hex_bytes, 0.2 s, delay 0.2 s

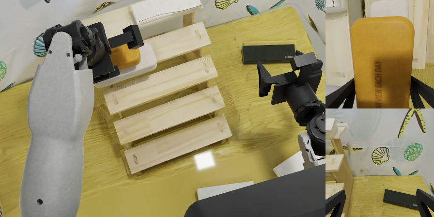R 264 813 374, -24 32 92, 96 -2 26, 89. L -130 795 375, 13 94 31, 31 26 -92, 69. Camera 1119, 0 95 31, 100 0 0

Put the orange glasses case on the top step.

8008008008008008000248078058117ED8067F7AF6
